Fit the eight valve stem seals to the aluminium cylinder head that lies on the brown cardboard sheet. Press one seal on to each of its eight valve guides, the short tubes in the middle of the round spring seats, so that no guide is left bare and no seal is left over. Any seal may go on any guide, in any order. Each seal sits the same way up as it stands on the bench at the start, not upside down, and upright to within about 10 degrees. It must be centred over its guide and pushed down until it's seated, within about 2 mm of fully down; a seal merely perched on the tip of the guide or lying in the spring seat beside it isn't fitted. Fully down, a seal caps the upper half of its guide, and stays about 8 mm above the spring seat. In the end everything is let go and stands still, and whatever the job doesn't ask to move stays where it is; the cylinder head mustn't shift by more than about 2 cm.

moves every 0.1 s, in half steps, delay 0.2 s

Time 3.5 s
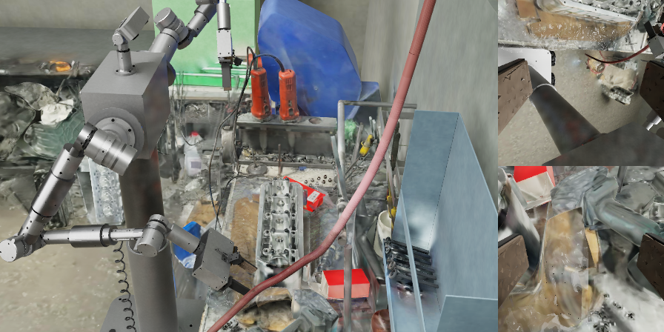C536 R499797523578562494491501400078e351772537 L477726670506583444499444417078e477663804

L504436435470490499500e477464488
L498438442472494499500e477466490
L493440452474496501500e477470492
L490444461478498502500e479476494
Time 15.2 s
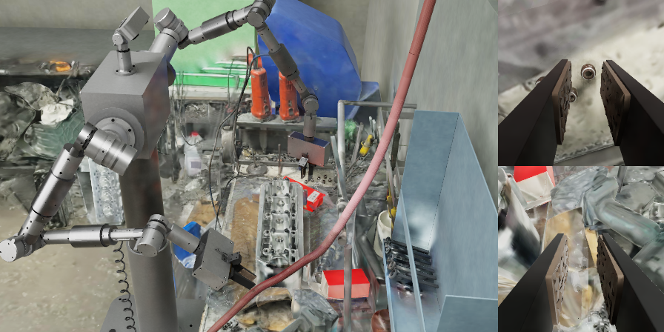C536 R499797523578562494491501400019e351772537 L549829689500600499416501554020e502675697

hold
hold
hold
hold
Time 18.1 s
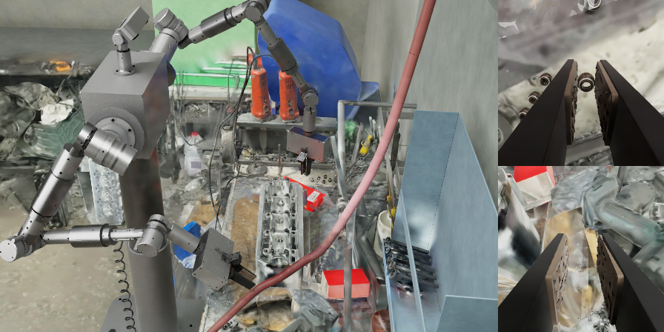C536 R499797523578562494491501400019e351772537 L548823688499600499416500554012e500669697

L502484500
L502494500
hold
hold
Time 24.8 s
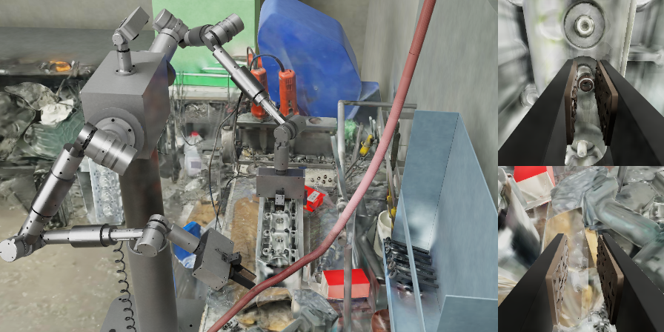C536 R499797523578562494491501400019e351772537 L519809608500600499400500506012e469681663

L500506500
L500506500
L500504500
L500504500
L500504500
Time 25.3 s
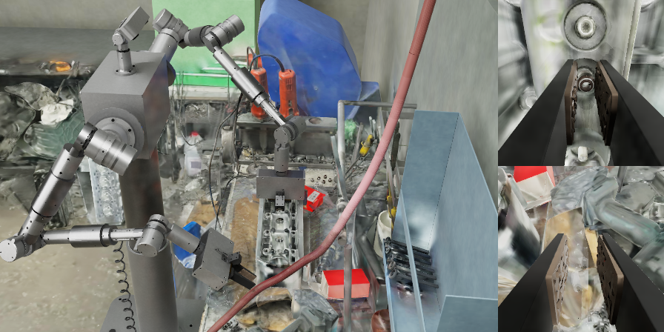C536 R499797523578562494491501400019e351772537 L520810608500600499400500506012e469682663

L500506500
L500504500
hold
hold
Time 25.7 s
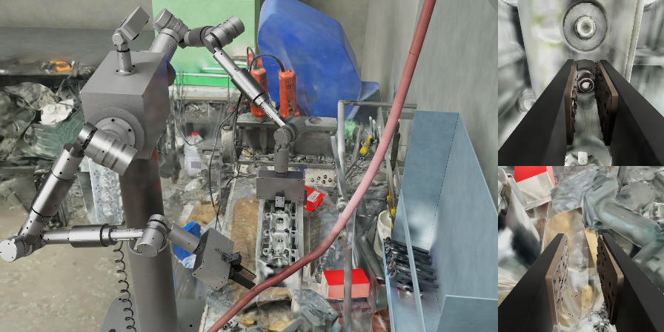C536 R499797523578562494491501400019e351772537 L520811608500600499400500506012e470683663

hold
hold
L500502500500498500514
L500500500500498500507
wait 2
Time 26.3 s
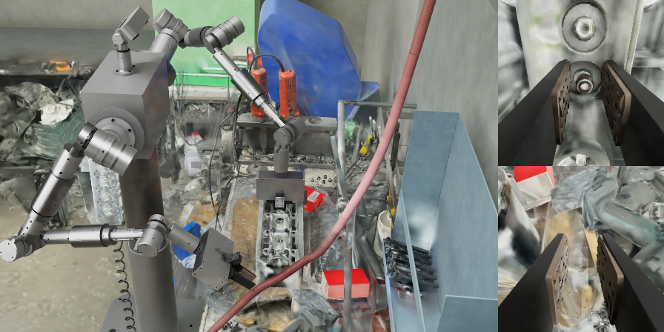C536 R499797523578562494491501400019e351772537 L519811608500600499400500506020e470683663

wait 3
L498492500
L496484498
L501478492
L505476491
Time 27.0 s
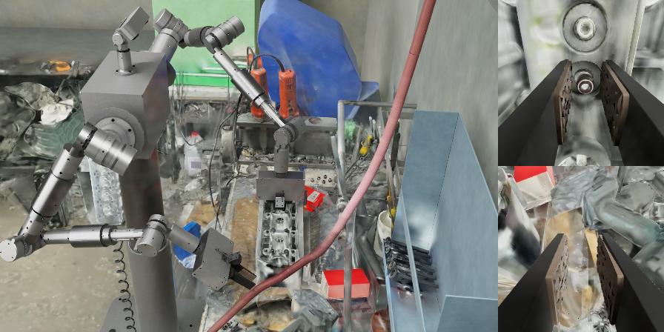C536 R499797523578562494491501400019e351772537 L519811608500600499400500505019e469683663

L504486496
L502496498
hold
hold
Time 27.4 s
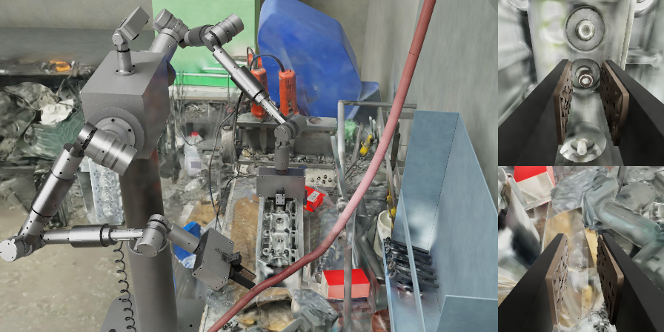C536 R499797523578562494491501400019e351772537 L520808608500600500400500505019e469680663

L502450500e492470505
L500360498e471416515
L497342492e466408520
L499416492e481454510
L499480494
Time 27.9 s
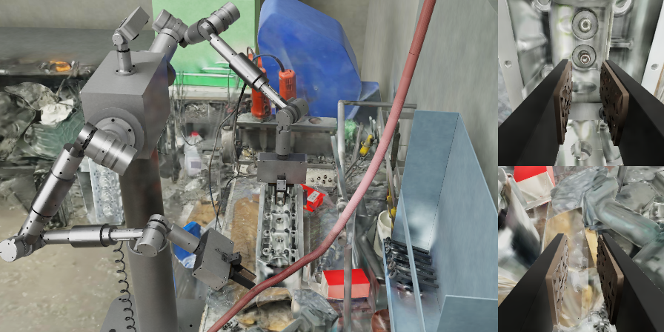C536 R499797523578562494491501400019e351772537 L520790607500600500400500505019e466672664

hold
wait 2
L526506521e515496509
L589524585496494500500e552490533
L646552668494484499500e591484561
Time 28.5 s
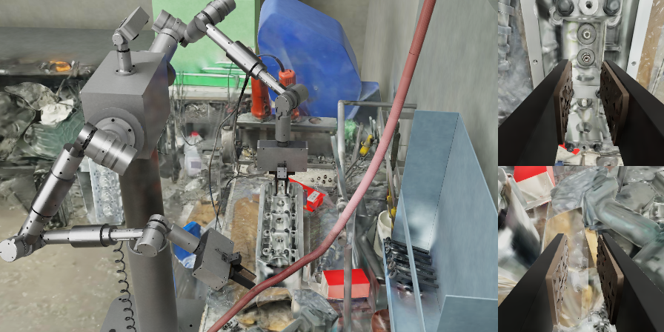C536 R499797523578562494491501400019e351772537 L521783607501600499400501506019e466666667

L659576739498478498500e613488585
L626592775502478502500e614498597
L578588753504480504500e596506591
L531560670502486504500e559506562
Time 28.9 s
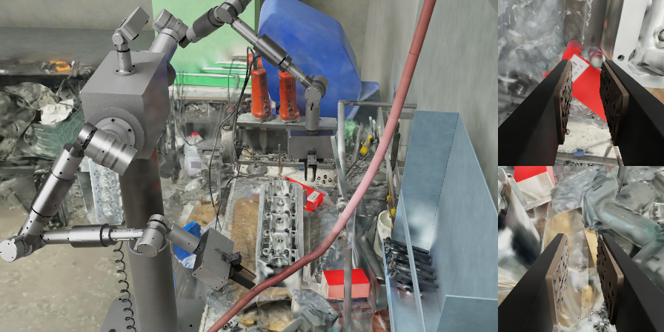C536 R499797523578562494491501400019e351772537 L549796646502600497400502496019e482664679

L509522565500494502500e523502524
L503502510
hold
hold
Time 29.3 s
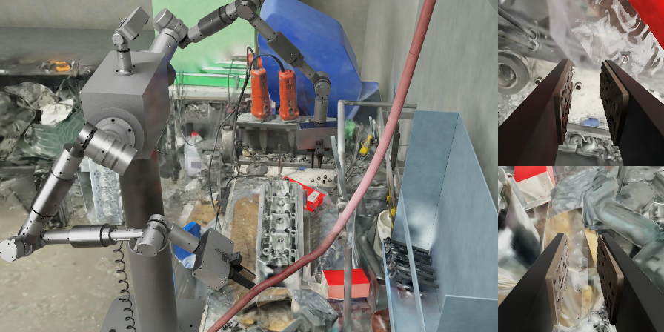C536 R499797523578562494491501400019e351772537 L555807677499600500401499488019e494666690

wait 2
L508526519500494500500e515516509
L527584564500480500500e550554535
L533626603500470500500e572584557
L518608597502474502500e555574551
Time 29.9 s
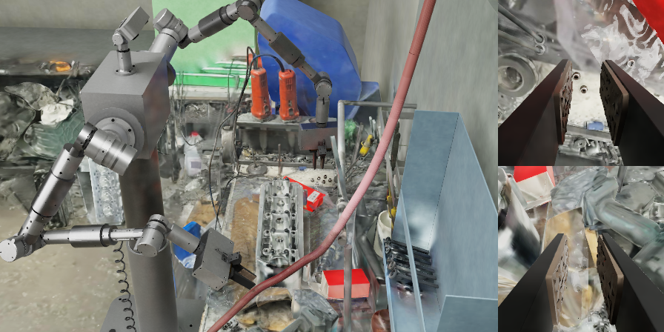C536 R499797523578562494491501400019e351772537 L557808677500600499401500487019e495667691

L505550546502488502500e524534522
L501512510
hold
hold
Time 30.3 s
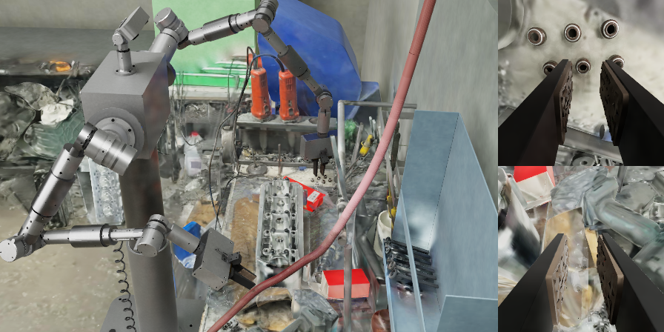C536 R499797523578562494491501400019e351772537 L561828695499600501405499470019e506680700

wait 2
L500502500
L500504500
L500504498
L500504498
L500504500
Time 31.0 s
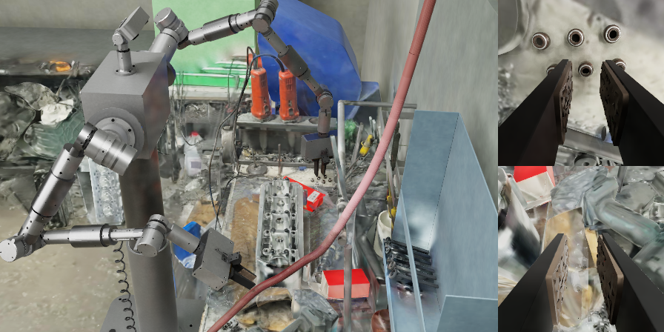C536 R499797523578562494491501400019e351772537 L562828695500600500405500470019e506680700

L500506500
L500506500
L500506500
L502504500
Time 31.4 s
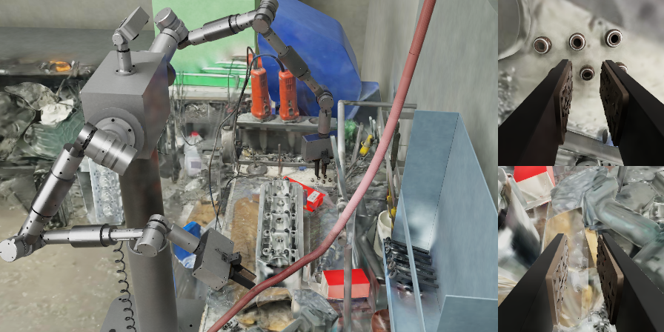C536 R499797523578562494491501400019e351772537 L562829694500600500405500470019e506681700

L502504498
hold
hold
hold
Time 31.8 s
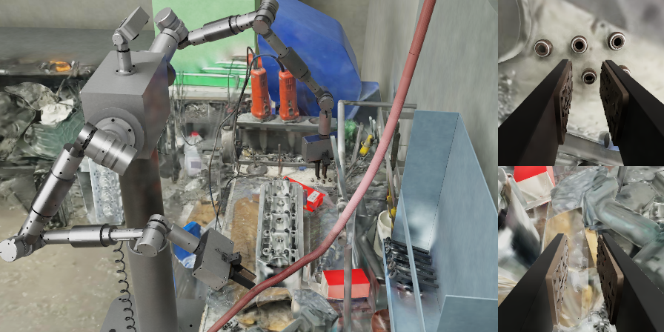C536 R499797523578562494491501400019e351772537 L562829694500600500405500470019e506682700

hold
L496504502
L492508503
L496510500
L502512498
L502510500
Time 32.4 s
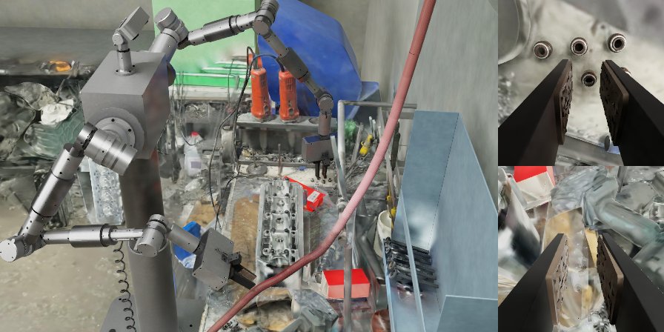C536 R499797523578562494491501400019e351772537 L562830694501600500405501470019e506682700

L500508500
L500506500
L500504500
L500502500500500500489
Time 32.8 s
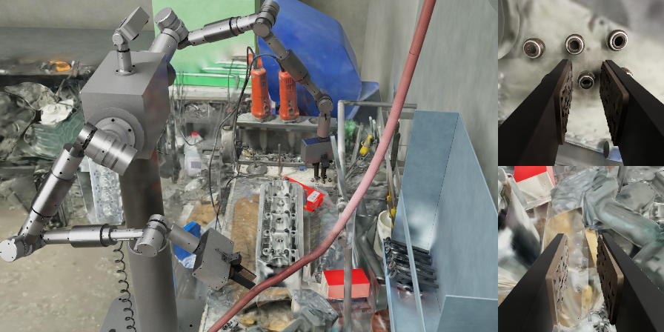C536 R499797523578562494491501400019e351772537 L562832694500600500405500470019e507684700

L500502500500500500489
hold
hold
hold
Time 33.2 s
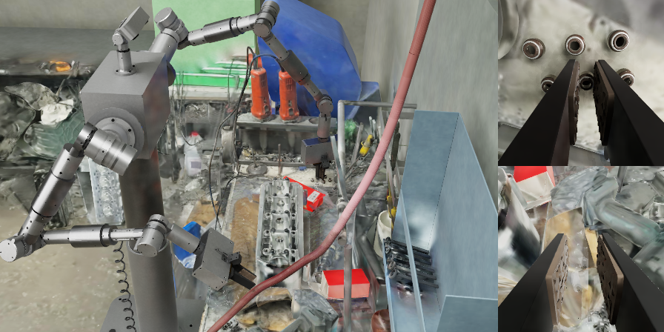C536 R499797523578562494491501400019e351772537 L562833694500600500405500470009e507684700

hold
L500494502
L501484506
L500480504
L500480502
L502478500
L502476500
